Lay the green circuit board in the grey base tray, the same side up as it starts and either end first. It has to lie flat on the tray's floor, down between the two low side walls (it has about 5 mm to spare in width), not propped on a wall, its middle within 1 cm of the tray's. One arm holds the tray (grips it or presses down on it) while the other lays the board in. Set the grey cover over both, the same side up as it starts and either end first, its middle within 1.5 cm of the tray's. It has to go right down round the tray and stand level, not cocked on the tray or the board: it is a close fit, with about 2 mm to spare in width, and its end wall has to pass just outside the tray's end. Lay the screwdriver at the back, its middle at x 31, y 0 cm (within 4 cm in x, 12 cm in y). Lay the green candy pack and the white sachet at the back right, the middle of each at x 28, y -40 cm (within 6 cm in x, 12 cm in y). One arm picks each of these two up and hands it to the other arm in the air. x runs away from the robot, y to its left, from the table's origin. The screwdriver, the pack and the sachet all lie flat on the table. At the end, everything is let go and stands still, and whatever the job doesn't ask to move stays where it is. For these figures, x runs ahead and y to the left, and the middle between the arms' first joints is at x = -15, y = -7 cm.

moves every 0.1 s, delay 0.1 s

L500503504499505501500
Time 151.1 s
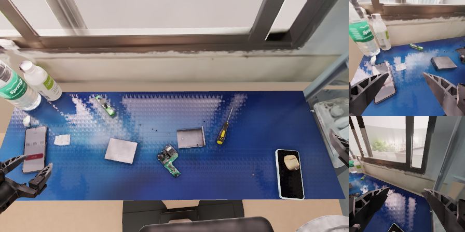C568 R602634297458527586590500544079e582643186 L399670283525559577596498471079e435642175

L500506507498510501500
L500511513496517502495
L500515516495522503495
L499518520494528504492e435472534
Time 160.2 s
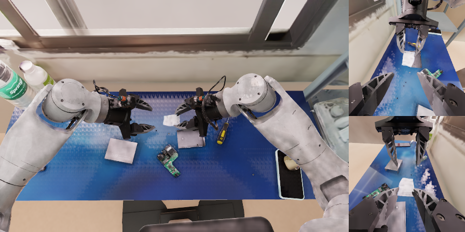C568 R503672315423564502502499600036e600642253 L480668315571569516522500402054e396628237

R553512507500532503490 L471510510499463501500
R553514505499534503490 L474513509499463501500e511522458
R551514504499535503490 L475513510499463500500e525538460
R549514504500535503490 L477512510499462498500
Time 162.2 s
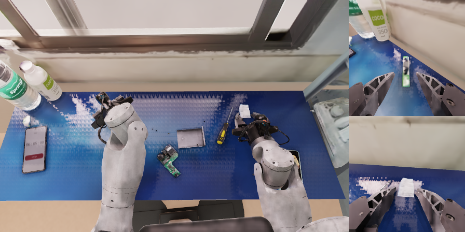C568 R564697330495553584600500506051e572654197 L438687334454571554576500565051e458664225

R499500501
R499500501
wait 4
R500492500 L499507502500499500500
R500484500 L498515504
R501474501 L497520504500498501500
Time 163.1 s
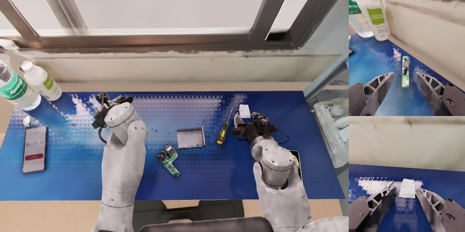C568 R564696330495554584600500506051e572654198 L438689335455571553576499565051e458664225

R502471500 L497521503
R502475500 L499518502e504500497
R501482500 L499514500e506500496
R501491500 L500509498499500500460
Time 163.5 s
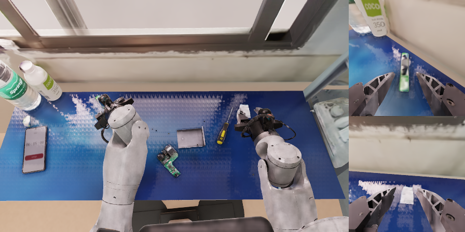C568 R564686330495553584600500506051e572654198 L438696336453570553575499566051e458664225

R501496500 L499504498500500500460
L499501499500500500464
L499501499500500501482
L499501499500500501483
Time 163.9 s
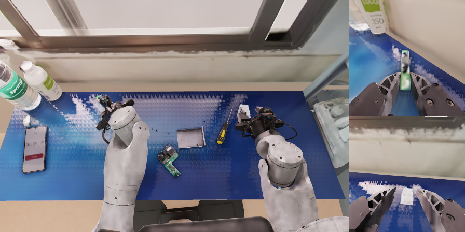C568 R564685330495553584600500506051e572654198 L438697336454571553575499566017e459664224

L499501499499500500487
L499501499499500500487
L499501499500499500487
R495499499500496500500 L500491499
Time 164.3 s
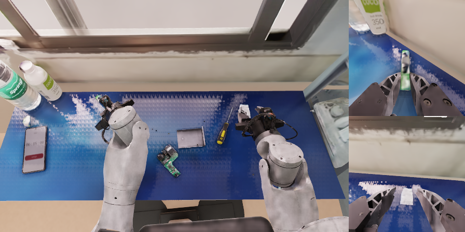C568 R564685330495553585600500506051e573654198 L437697336453571553575500566015e459664224

R490497498499492500500 L500480499
R484494497498488500500 L508468498501510500490
R480493496498485500500 L515462497501519500490
R475491495497481499500 L522469491501528500490
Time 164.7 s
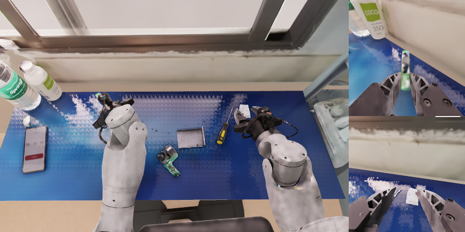C568 R558683329484555582598501519051e578653199 L440690335458571556581501559015e457664223

R472490494497479498500 L527477490502534499490
R468486495497476497500 L526485486501536500490
R464487493497474497500 L526487486501535501490e418477489
R464485494498473497500 L525488486501535501490e411464498
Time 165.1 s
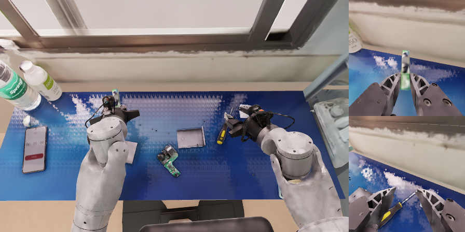C568 R546679325460559570587501549051e592649206 L451682331491571569599498515015e437660214

R464487493497473497500e541483541 L526489486501537502490
R465487494497473496500e538481547 L526490486501536502490
R465487494498473495500 L526491486501536502490
R465486495498474496500 L527491486501536501490e449439528
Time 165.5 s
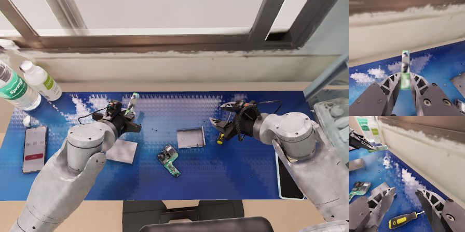C568 R531674321440564548562501578051e605643222 L463678325527571565593499463015e406642216

R465486495499474496500 L524493487501536502490e464447531
R466486496500474495500 L523493487501536502490
R466486496500474495500 L525493487500535501490
R470486497500477496500 L525492489500534501490
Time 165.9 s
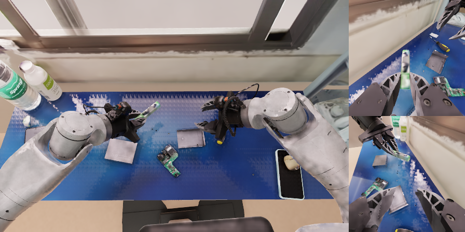C568 R517670316430569521529501596051e609638242 L475676319556571543561499421015e393625227

R473487498501479496500 L525491490501534500490
R477490499501483497500 L522492492501529500490
R480491499501486498500 L518494494501524500490
R486494499501490498500 L514494496501517500490
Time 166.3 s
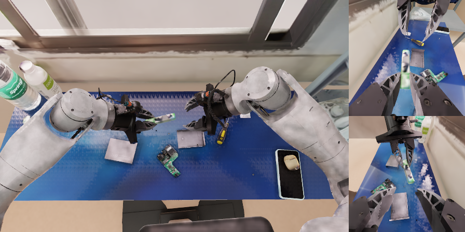C568 R507666314430572501502500600051e605635259 L485673314569571514520499402015e394625239

R490496500501493499500 L510496498500511500490
R495498500500496499500 L506497499500506500490
L503499500
hold
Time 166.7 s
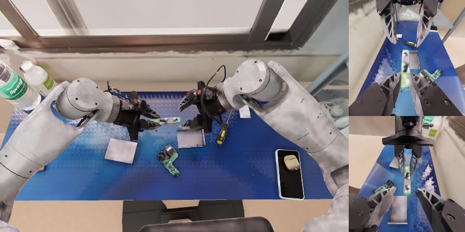C568 R503664314432573496494500600051e602634264 L488672313571571504507499400015e397626245

hold
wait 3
R495506500
R489512500
R486515500
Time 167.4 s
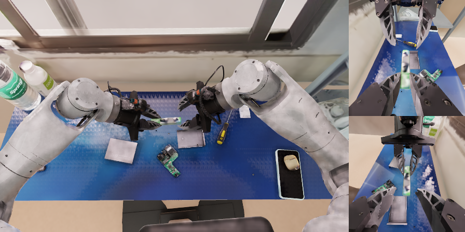C568 R502665314432573496494500600051e601634265 L488672313571571504506500400015e397626245

R485516499
R487514499
R489512499499501501500
R495507499499501501460
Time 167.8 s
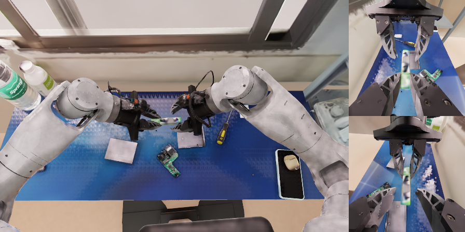C568 R497671314432573496494500600051e598637265 L488672313571571504506500400015e397626245

R498504499499500500460
R500501500500500500461
R500500500500500500480
R500500500500500500486
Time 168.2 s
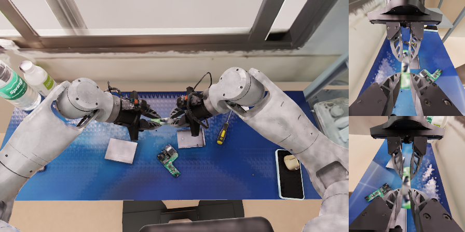C568 R496672314432573495494501600015e597638265 L488672313570571504506500400015e397626245

R500500500500500500486
R500500500500500500486
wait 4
L500499500500500500535
L500499500500500500535
L499500500500500500527
L499501501500500500508
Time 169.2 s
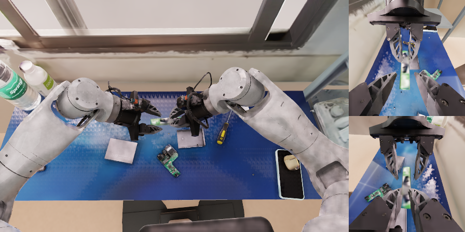C568 R496672314432573495494501600015e597638265 L488672313571571504506500400044e397625245

hold
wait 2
R510500500 L493494500
R520500500 L487487500
R536502503500506500490 L475487496501493500500
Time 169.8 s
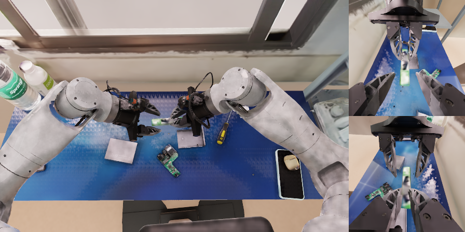C568 R498672314432573495494501600015e599637264 L487671312571571503506499400049e395624243

R545504505500512500490 L467491490501486500500
R555509507500520499490 L462506480500479501500
R560511508500525499490 L463516475500474501500
R565514508499529499490 L468520472498477501500
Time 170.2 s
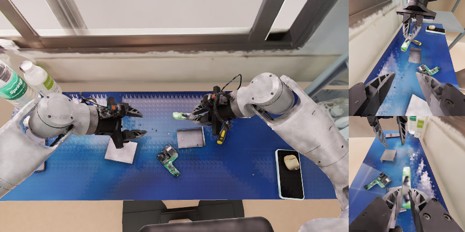C568 R516673318432572511515500599015e609634251 L474669309568569523530501405049e388611229

R566515508499531499490 L474519474498481501500
R567515506498532500490 L483514481499487501500
R567515506498532500490 L488512483497491501500
R567515507498532499490e489511452 L495506491498496500500
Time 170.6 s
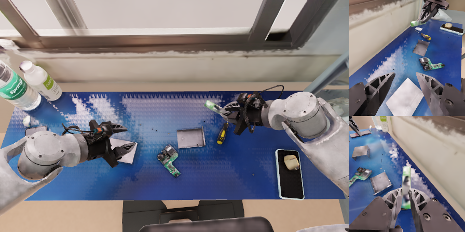C568 R542677324443572539556500583015e615632231 L464674301560570539553501415049e384589220

R565514506499532500490 L498503496
R562514507500531501490
R559515507499529501490
R547521506499523501490
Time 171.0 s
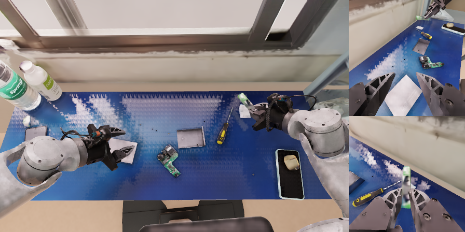C568 R568683329466573559586499550015e610638216 L464675300559571539555500416049e385587220

R536525505500518501490
R519527502500509500490e495503496
R506526500e503497500
R500522497
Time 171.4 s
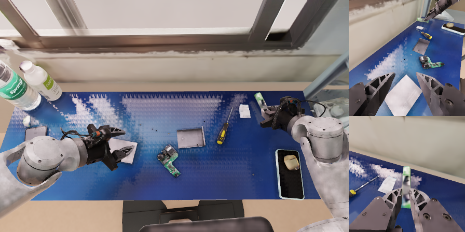C568 R580692332478572566595500532015e604643212 L463675300559571539555500416049e385587220

R500517497
R501508499499500500532
R500503500499500500532
R500501500500500500526
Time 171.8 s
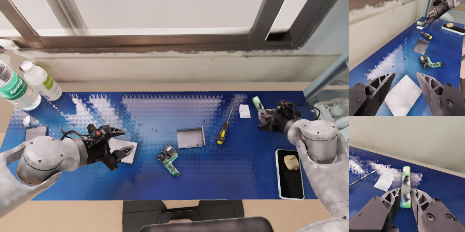C568 R580697331478573565595500532029e605642212 L463675300559571539555500416049e385587220

R500500500500500500507
hold
hold
hold
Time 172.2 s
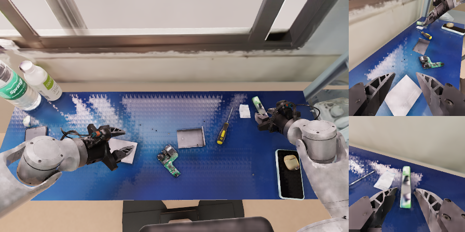C568 R580697331478573564595500532045e605642212 L463675300559571539555500416049e385587220

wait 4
R500490500
R500479500
R488471496498507499500
R476470489495513499500
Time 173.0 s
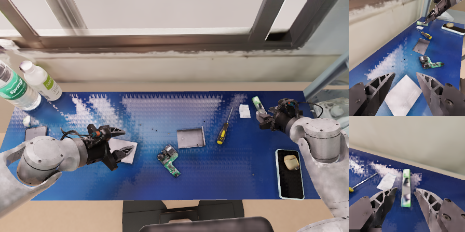C568 R580693330481575563595500530045e604642213 L463675300559571539555500416049e385587220

R453477484492520501500e499506515
R444490477488525499500e483520528
R433500467482531499500e448542536
R424503455478538500500e541462613
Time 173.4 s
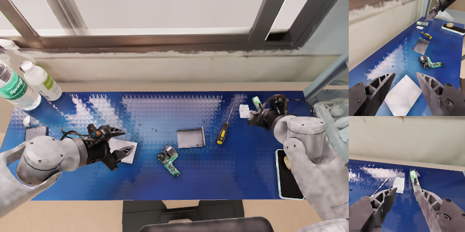C568 R571686327494579562600501508045e602645217 L463675300559571539555500416049e385587220

R427501460480530501500e550453613
R446512440472530497500e557409644
R467523429467531494500e534389649
R491523435470531492500e516391629
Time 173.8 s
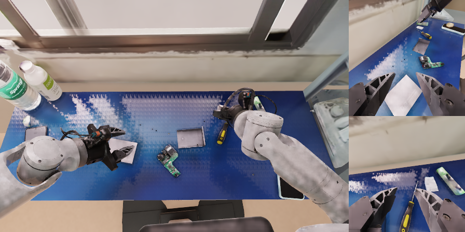C568 R541682326493581558598516489045e607640242 L463675300559571539555500416049e385587220

R513522441473532488500e504399608
R533519454478529485500e501416577
R541512469485523485500e501435551
R536504486493515488500e501457527
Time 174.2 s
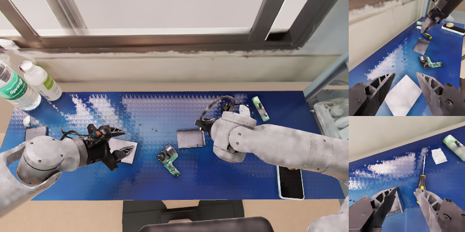C568 R534687311505593537594508467045e608622268 L463675300559571539555500416049e385587220

R516496503501504495500
R502498502
hold
hold
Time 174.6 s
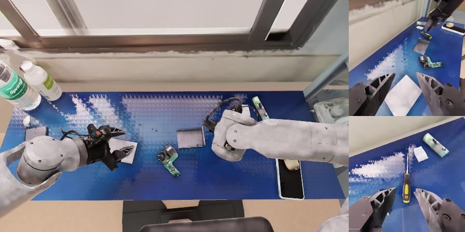C568 R541687310515593534591500459045e608613273 L463675300559571539555500416049e385587220

hold
R501507503
R503515504
R504521502499501499500
R502523500e495500506
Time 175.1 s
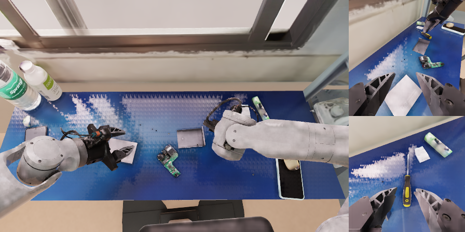C568 R542691312515592535591501459045e608614273 L463675300559571539555500416049e385587220

R500519500e495497508
R502514501
R501507500500500500460
R500503499500500500460
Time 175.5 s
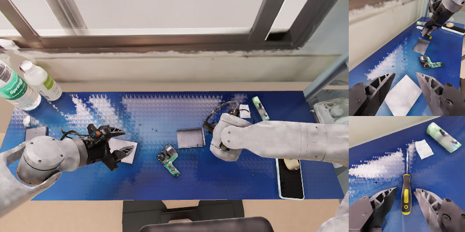C568 R542697312515593534591500459039e606614275 L463675300559571539555500416049e385587220

R500501499500500500468
R500501499499500500480
R499501499499500500480
R499501499500500500480
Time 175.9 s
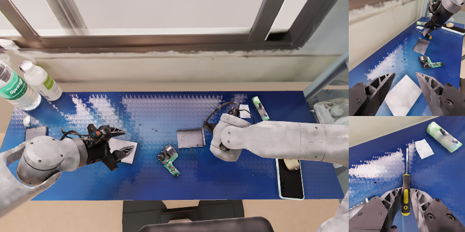C568 R542697312515593534591500459021e606614275 L463675300559571539555500416049e385587220

R500490499
R500478499
R486468507500493500490
R473465513501486500490e490479519
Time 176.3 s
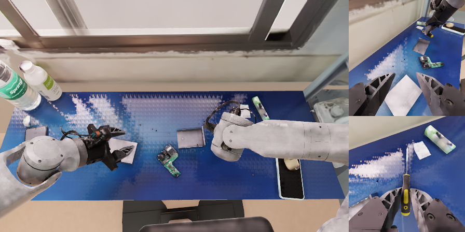C568 R541693311515593533592499460021e606612276 L463675300559571539555500416049e385587220

R453476521502476501490e477482529
R441487527502469500490
R435495527501467500490
R434497527501466500490
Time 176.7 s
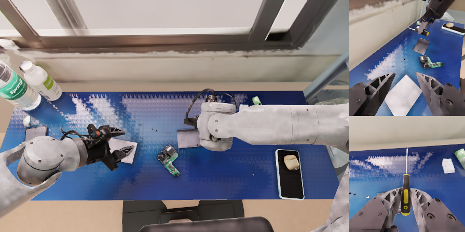C568 R522685318502593537600500496021e597607285 L463675300559571539555500416049e385587220

R436500526501467500490
R437501526501468500490
R447508522500473500490
R456514519501478500490
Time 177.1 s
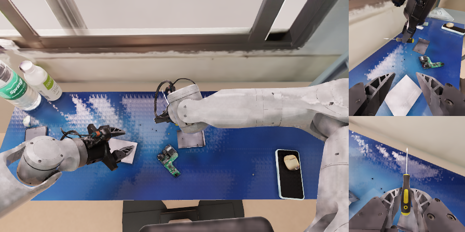C568 R495686326483593533591501542021e582607294 L463675300559571539555500416049e385587220

R478523511501489499490e480517503
R493528503500497499490e490521497
R499524498
R499516498
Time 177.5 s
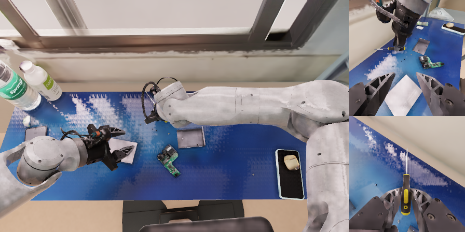C568 R487694330479593532583500555021e574611295 L463675300559571539555500416049e385587220

R500508499500500500524
R500503499500500500524
R499500500500500500520
hold
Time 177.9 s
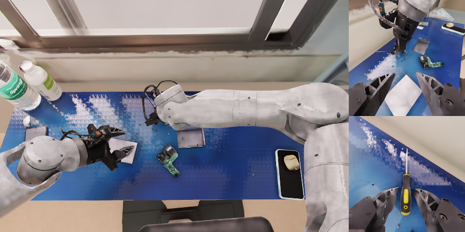C568 R487697329479593531583500555041e573613295 L463675300559571539555500416049e385587220

hold
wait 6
R501491500 L505502499500506501500
R501482500 L509503498500512502500
R505472499502495502500 L515504500500520502506
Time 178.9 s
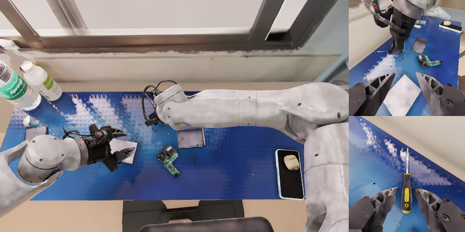C568 R487696329480593531583500555043e575612295 L465677298561572534549500413049e385591221

R511468496504490503500 L518505500500526503506
R527478487507479505511 L522505502500531503510
R538488480509470508511 L525505502500535503507
R550499473507468509515e573490452 L528506503501536503509
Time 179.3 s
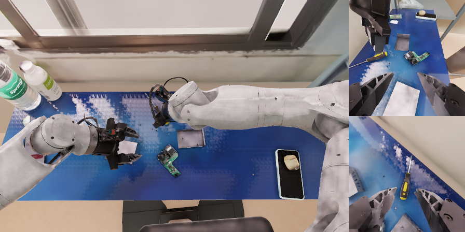C568 R492686326465588531568500574050e587606291 L472680296565576505509499400059e388613227

R548500474506469509510e562489449 L528507502502536503506
R534503481503481505506 L517503502501521502500
R535504480502480506510 L516504502502521502506
R536500477503471511509 L518509498502530504506
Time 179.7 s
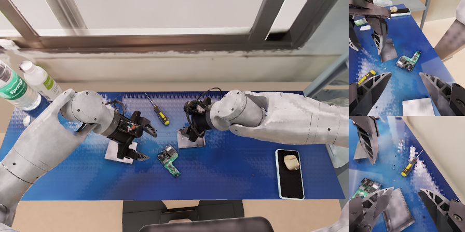C568 R507686317445581520534500594064e609602276 L481683295559578479467500406067e399628244

R544503481502475509511 L524507498502531503507
R538503486502479507506 L519506500502526503500e525493542
R525501489501485505506 L513505500502518502500e514485532
R519501494500491503500 L507504500502513502500
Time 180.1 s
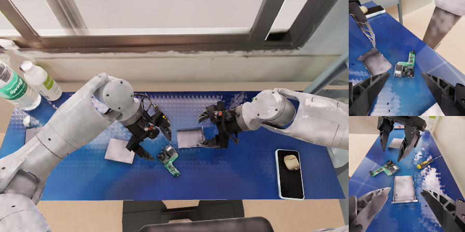C568 R520686309431572499499500600076e617599266 L489686294543581461433500426075e408631260

R509500497500495501500 L503502500501507501500
R505501501e502504496
Re501504497
hold
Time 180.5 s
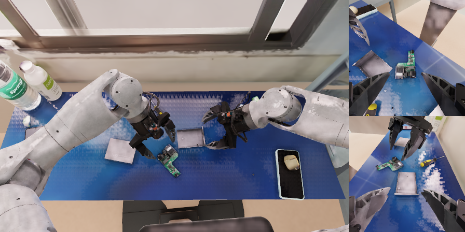C568 R524686308430571494492500600078e618599265 L490687294539582458427500432075e411628264

hold
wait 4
R498507501 L502507499
R497514501 L504514497
R496517499 L503518496
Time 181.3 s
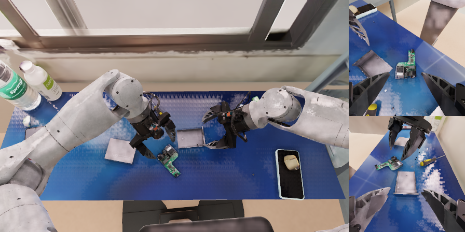C568 R524687309430571495492500600078e617600265 L491688294539582458427500432075e411628265

R498517498 L502519497e499493504
R499515498 L501516498e498489507
R499514498 L497514500
R499513498 L498507500
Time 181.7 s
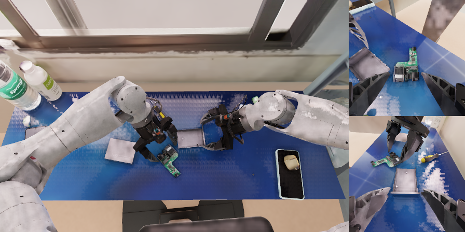C568 R523693309430571495492500600078e616602267 L492695293539582458426500432075e411627266

R499512498 L500503500
R500507498500500500477 L500501500500499500470e497489505
R500503498500499501477 L500500500500499500470e497489505
R500501499500500501486 L497500501500500501482
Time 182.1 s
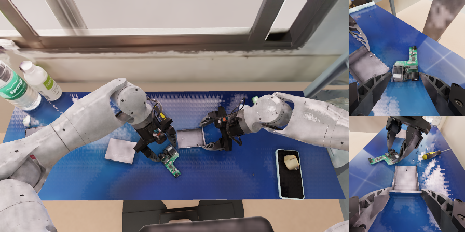C568 R523696308429571495492500600069e615603268 L492696293539582458427500432061e411626267

R500502499499500500488 L499500499500500500487
R499502499499500500488 L501500500500500499487
R500502499500500499488 L500500500500500500487
R500502499 L500490500
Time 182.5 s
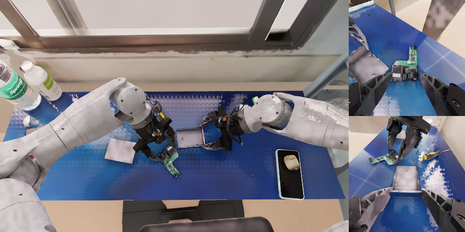C568 R523696309429570495492500600067e615604268 L492696293539582458427500432059e410625267

L500479500
R501501499 L499471506500491499490
R501501499 L499468511501481499490e478478491
R501502499 L496479516501471500490e474482482
